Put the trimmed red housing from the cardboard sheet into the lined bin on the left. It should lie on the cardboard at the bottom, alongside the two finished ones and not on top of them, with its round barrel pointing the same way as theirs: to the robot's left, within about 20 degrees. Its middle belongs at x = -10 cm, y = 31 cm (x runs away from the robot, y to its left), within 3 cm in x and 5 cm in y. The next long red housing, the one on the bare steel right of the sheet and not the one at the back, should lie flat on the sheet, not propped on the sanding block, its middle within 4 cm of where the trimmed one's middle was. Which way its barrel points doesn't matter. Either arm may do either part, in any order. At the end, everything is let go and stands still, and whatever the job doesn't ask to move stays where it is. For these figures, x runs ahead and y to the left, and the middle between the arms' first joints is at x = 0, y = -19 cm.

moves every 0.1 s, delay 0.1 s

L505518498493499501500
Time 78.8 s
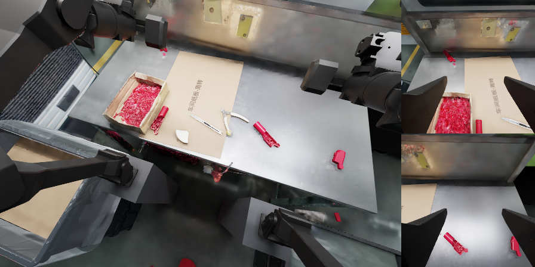C565 R579576318525565572595499469087 L460572360523561576595501470087

L516564489476497506500
L523612468458494516500
L516631443451492530500
L500614427456494540500
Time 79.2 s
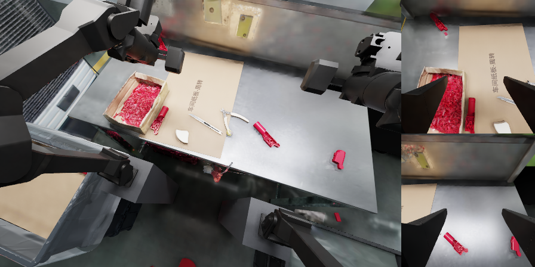C565 R579576318525565572595499469087 L466602351509588547596505474086

L486579431469497541500
L484542454483499529500
L491514482494500513500
L498502497
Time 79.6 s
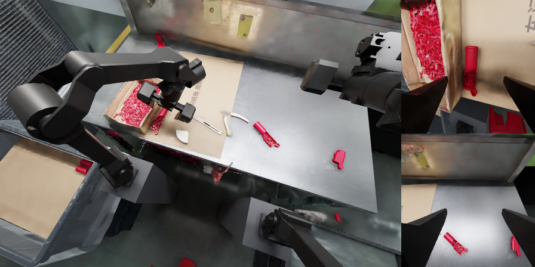C565 R579576318525565572595499469087 L463630327463592510587538470086

hold
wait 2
R499504501498498500500
R497516505491494499500
R492533509483488499500
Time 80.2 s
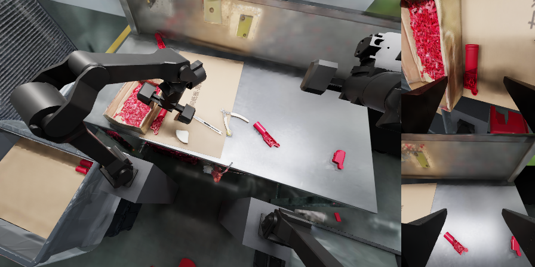C565 R579578319523568570596497471087 L463630327463593510587538470086

R488547510476482499500
R484556509471477500500
R480563505468472501500
R477564499468470504500
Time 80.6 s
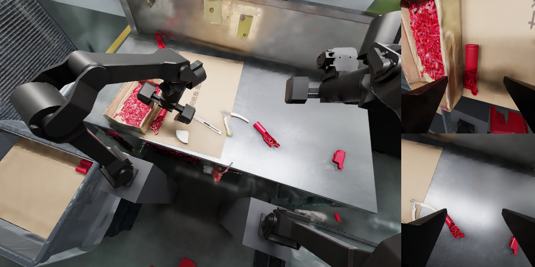C565 R573600322506590543600492504087 L463630327463592510587538470086

R476561494469469506500
R476555490471470509500
R477548487474473510500
R480538487479477510500
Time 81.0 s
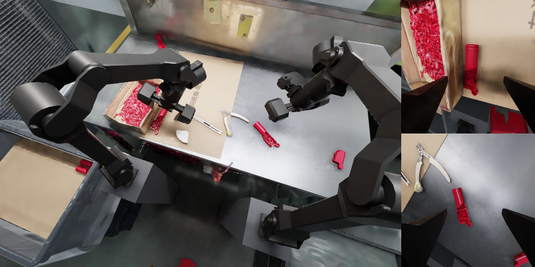C565 R564622318486599502589512544087 L463630327463593510587538470086

R485527488484483509500
R491515493491490506500
R496506497496496502500
hold
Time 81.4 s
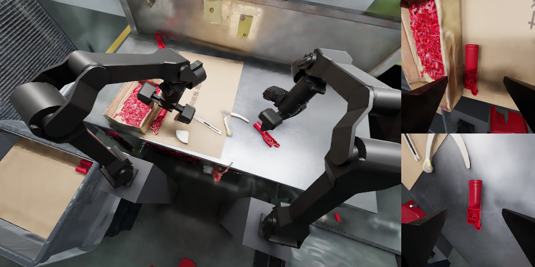C565 R560630315478596484580527554087 L463630328463593510587538470086

hold
hold
hold
hold
R500505499500500500460 L497504502500500500460
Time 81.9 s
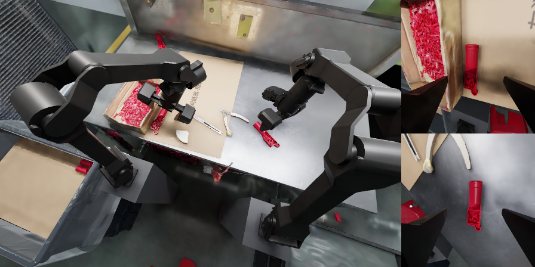C565 R560630315479596484579527555087 L463630328463593510587538470086

R500509499500500500460 L495508504500501500460
R499511499500500500471 L494509505500501500463
R499509499500500500492 L495508503500501500485
R499508499500500500508 L496507502500501500506
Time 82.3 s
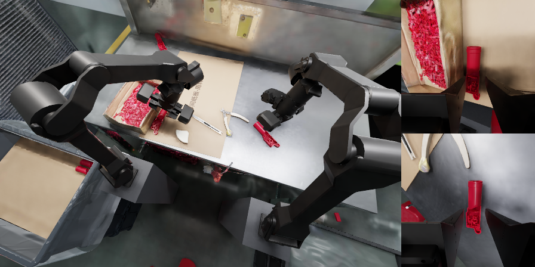C565 R560633315479596484580527554045 L461633329464593511587538469037

R499508499 L496507501
R499508498 L496507502
R498507499 L497507502
R498506499 L497506501
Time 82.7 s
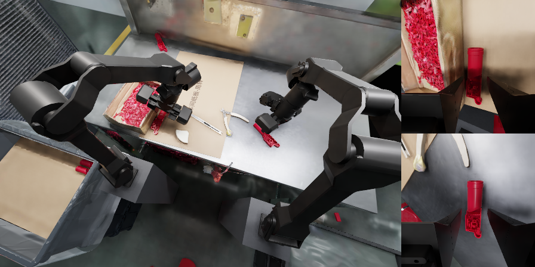C565 R559636314479596484579526555041 L460635330464593511587538468035

R499505499 L497505500
R500504499 L498504501
R499504499 L498504500
R499504499 L498504500
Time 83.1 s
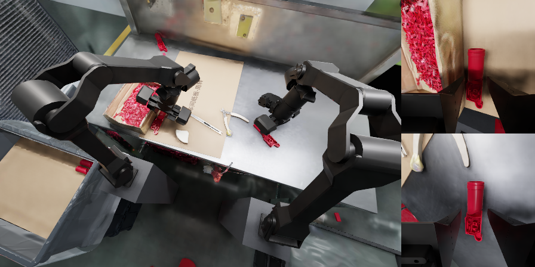C565 R559638314479596484579526555041 L459637330464593511587537468035

R499505499 L498505500
R499505499 L498505500
R499505499 L498505500
R499504499 L498504500
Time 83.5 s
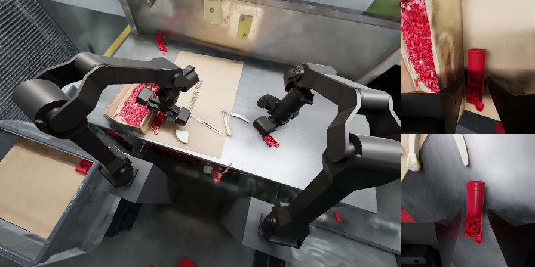C565 R559639314479596484579526555041 L458639330464593511587537468035

R499504499 L498505500
R499505499 L498505500
R498505499 L497505500
R499503499 L498503500
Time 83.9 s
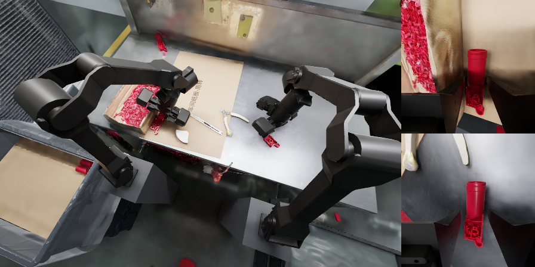C565 R558641313479596484579526555041 L458640330464593511587537468035

R499501499500500501469 L499502500500501500475
R499500500500500501469 L499501499500501500475
R500500500500500500482 L499500499500500501486
R500501500500500500487 L499501499499500501488
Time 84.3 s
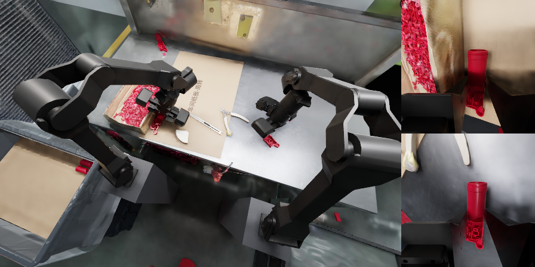C565 R558641313478596484579527554024 L457641331464593512587538468023

R500501500500500500487 L500501500499500500488
R500500500500500500487 L500501500500500500488
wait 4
R498482500 L502481498
R496464501 L503461498
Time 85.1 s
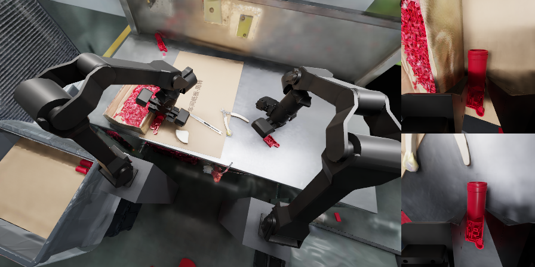C565 R558641314478596485579526555024 L457640331464593512587538467023

R484460504500504500490 L502450499
R473465505500508500490 L500451500
R465470506500511500490 L488459502498495496490
R464471506500511500490 L477466505497490492490
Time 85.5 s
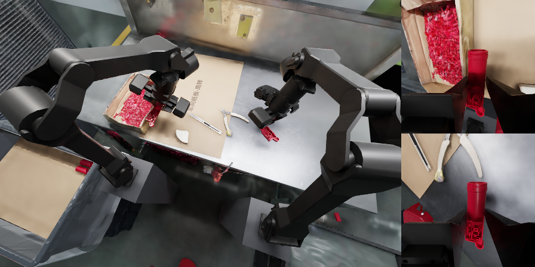C565 R549625316478597486584526548024 L457620331465593510588537469023

R463472505500510500490 L469472507497488490490
R463473506500510500490 L469474508498488489490
R463473507500510500490 L468475508498487489490
R463473507500511500490 L467475508499487489490
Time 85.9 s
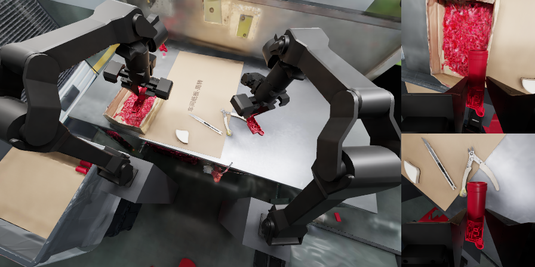C565 R534615318477597490590526535024 L445609334479598501597521485023

R478483504500507501490 L480485505499493494490
R492494501 L494495501
hold
hold
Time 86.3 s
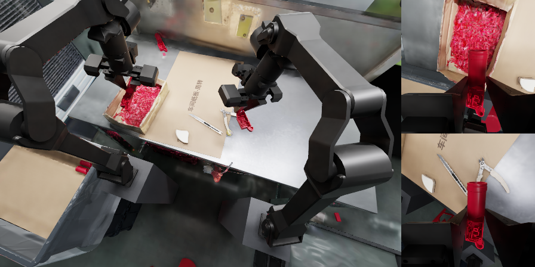C565 R528611319475596490592527529024 L440606335484599499598515490023

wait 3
L498501501500499500490
L493502502500497500490
L487504503500495499490
L480506505500493499490
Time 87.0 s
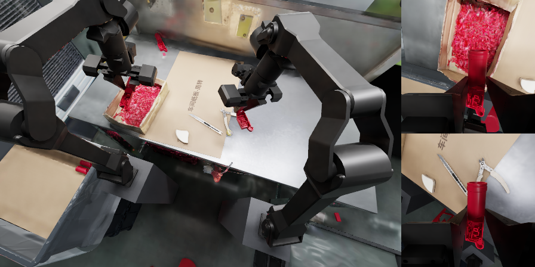C565 R528611319475596490592526529024 L437606336485599498599515494023

L474508505500491499490
L468510505499489499490
L462512503499488498490
L456513500500486498490
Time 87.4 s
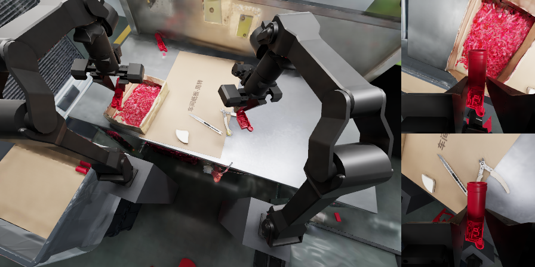C565 R528611319475596490592526529024 L426610337486599496599514507023

L452515497500484498490
L449516492500483498490
L446517487500483498490
L445517481500482497490
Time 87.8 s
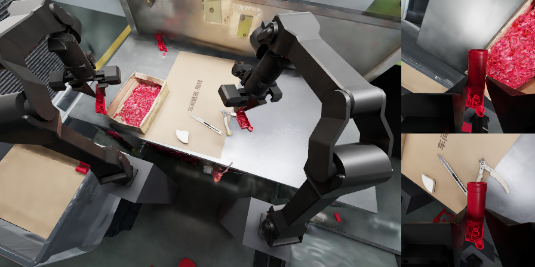C565 R528611319475596490592526529024 L407616335490599493595511529023

L445518475500481497490
L446518469501480498490
L448518462501481498490
L452518457502481498490
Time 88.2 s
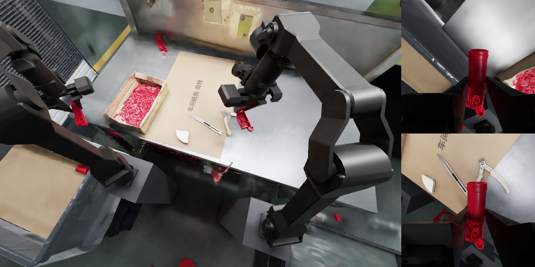C565 R528611319475596490592526529024 L382624321497600492582507557023

L456518453502481498490
L462518450502481498490
L467517448502482499490
L473516448502483500490
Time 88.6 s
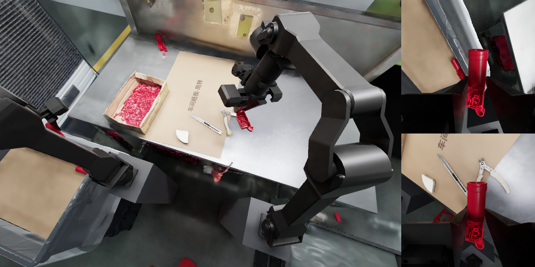C565 R528611319475596490592526529024 L366631301501600495564503577023

L479515449502484500490
L485514451502485499490
L489513454502486499490
L494511459501488499490
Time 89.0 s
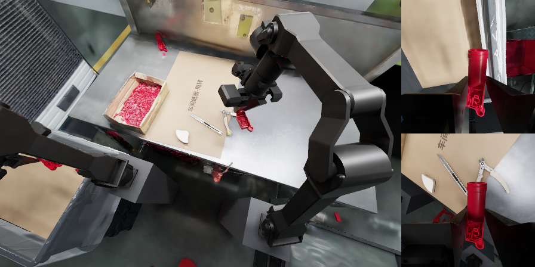C565 R528611319475596490592526529024 L360637281502600498546500589023

L496509466501490500490
L498507473501492500490
L499506480501494500490
L500503489500497501490
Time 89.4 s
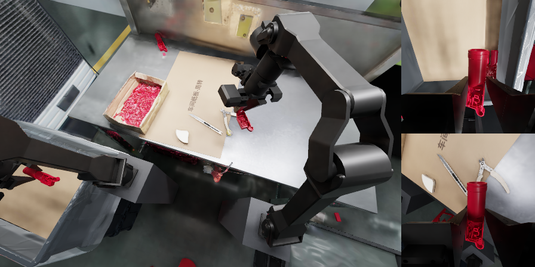C565 R528611319475596490592526529024 L359640270503600500534499594023

L500502496
hold
hold
hold
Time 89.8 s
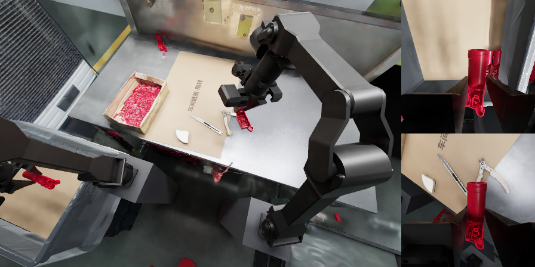C565 R528611319475596490592526529024 L359640269502600500534499594023

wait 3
L499505500
L496519499
L493537500
L493552500
L497560499
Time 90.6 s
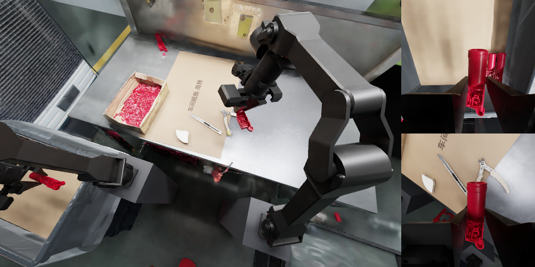C565 R528611319475596490592526529024 L357653269502600500534499594023

L502560499
L505553500
L507542500
L505526500
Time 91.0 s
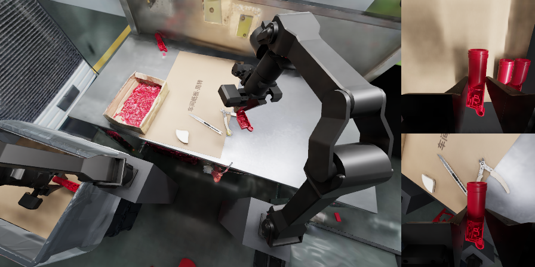C565 R528611319475596490592526529024 L359674269502600500534499594023

L502511500
L500503500
hold
hold
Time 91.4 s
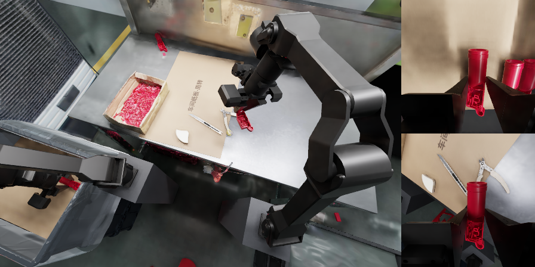C565 R528611319475596490592526529024 L360677269502600500534499594023

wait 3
R498501501
R494502504501502499490
R487504509501504498490
R479508513500507498490
R473511516500509498490
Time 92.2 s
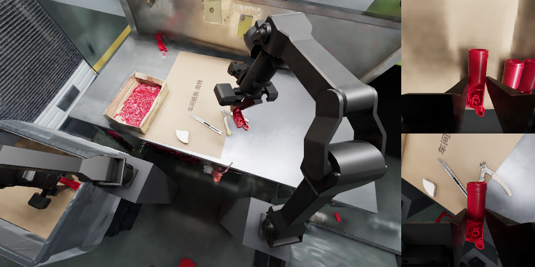C565 R523612321477597492594524525024 L360677269502600500534499594023

R466513518500511498490
R460515519500513498490
R455517517500514498490
R450518515501514498490
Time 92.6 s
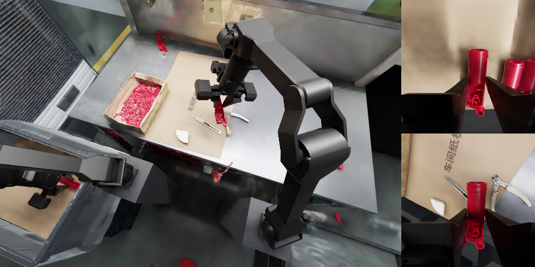C565 R510618327479598495597522511024 L360677269502600500534499594023

R447518513501514499490
R445519510501515500490
R444520506501515501490
R444520502501514502490
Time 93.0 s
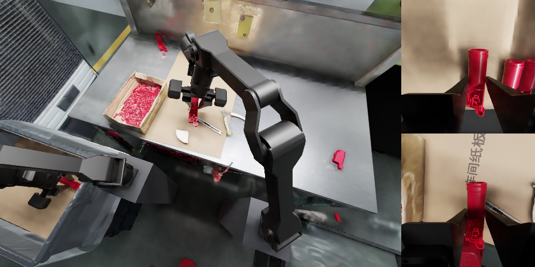C565 R489626331480598500598520491024 L360677269502600500534499594023

R447518499501514502490
R452517496500512502490
R458515495500511502490
R466512495500509502490
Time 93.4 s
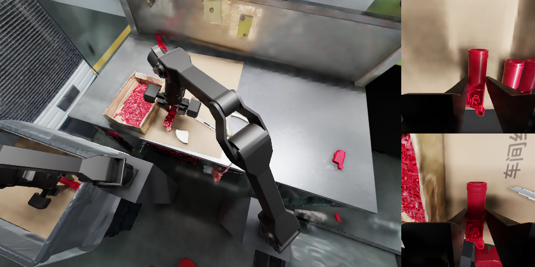C565 R466634329478597505593522472024 L360677269502600500534499594023

R475509495500506502490
R485506497500504501490
R494503499
hold
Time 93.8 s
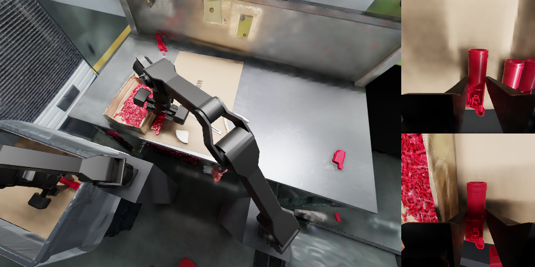C565 R459637328477597506591524466024 L360677269502600500534499594023

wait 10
R500502500 L499501500
R500503500 L500503500
R500505499 L499504500
R500504500 L500504500
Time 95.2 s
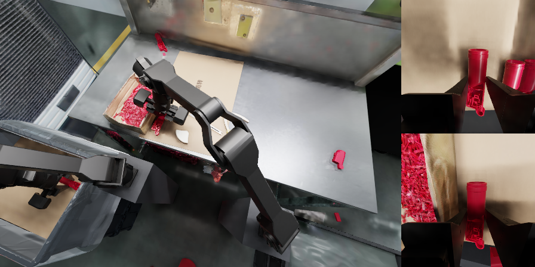C565 R459638328477597507591524466024 L360678269502600500534499594023

R501505500 L500503500
R500505500 L500503500
R500505500 L500504500
R500502500 L500503500
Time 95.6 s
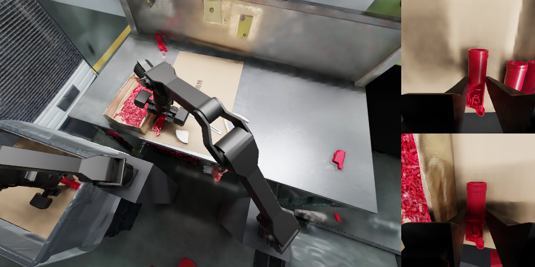C565 R459639328477597507591524466024 L360679269502600500534499594023

R501504499 L500502500
R500504499 L501502500
R500503500 L501502500
R500504500
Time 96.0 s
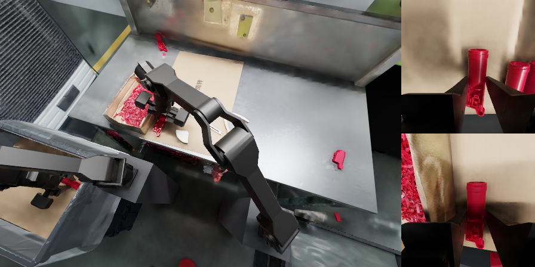C565 R459641328477597507591524466024 L360680269502600500534499594023

R500505499
R500505499
R500500500 L500500500
R500500500
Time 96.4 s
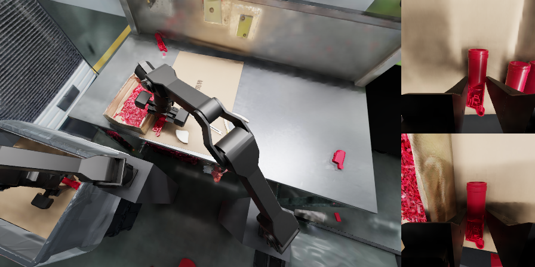C565 R459641328477597507591524466024 L360680269502600500534499594023

hold
hold
hold
R500501500500500500515 L500500500500500500516
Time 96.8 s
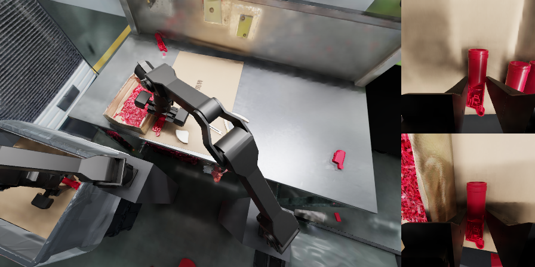C565 R459641328477597507591524466024 L360680269502600500534499594023

R500501500500500500515 L500500500500500500516
R500501499500500500512 L500500500500500500512
R500500500
hold
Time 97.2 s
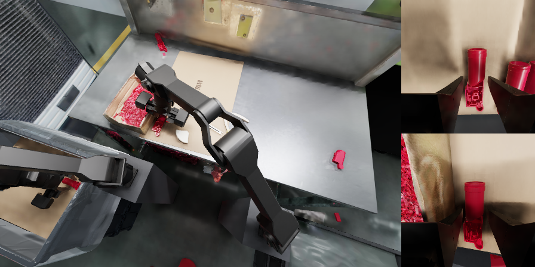C565 R459641328477597507591524466037 L360680269502600500534499594037

hold
hold
R507480496 L500476500
R514459492 L500453500
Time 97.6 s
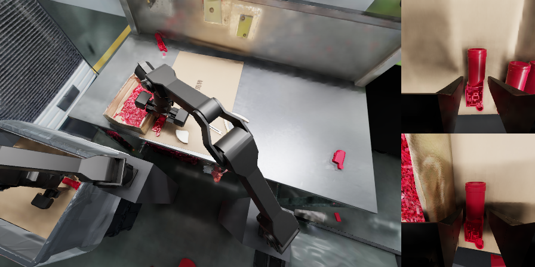C565 R459640328477597507591524466037 L360678269501600500534500594037

R519451485 L500442500
R522454480 L501442500
R523458475 L499442500
R524458474 L500442500
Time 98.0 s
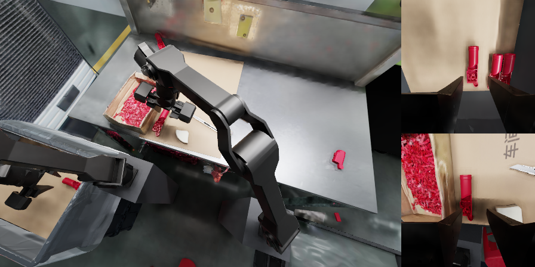C565 R468620321477597507591524466037 L359654269502600500534499594037

R514474485 L500465500
R505492495 L501489500
hold
hold
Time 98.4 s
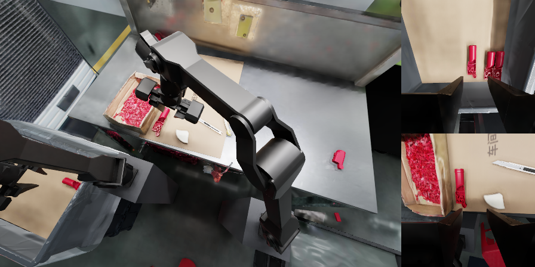C565 R472613317477597507591524466037 L359645268502600500534499594037

hold
hold
hold
hold
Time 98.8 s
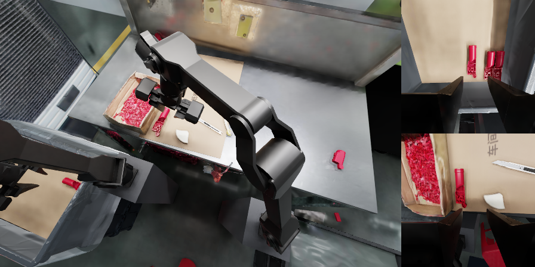C565 R472613317477597507591524466037 L359645268502600500534499594037

hold
hold
hold
hold
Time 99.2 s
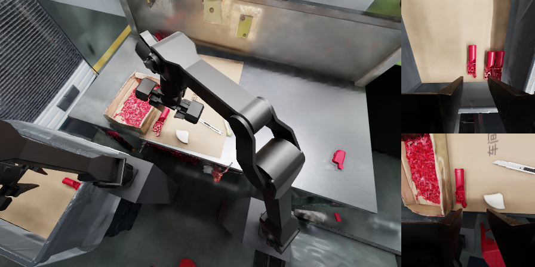C565 R472613317477597507591524466037 L359645268502600500534499594037

hold
hold
hold
hold
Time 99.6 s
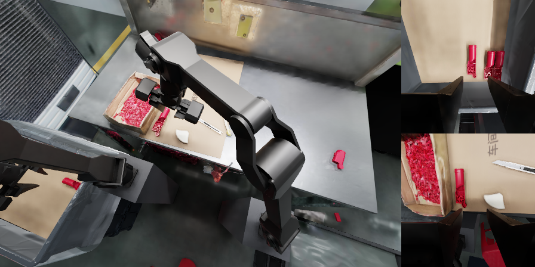C565 R472613317477597507591524466037 L359645268502600500534499594037

done
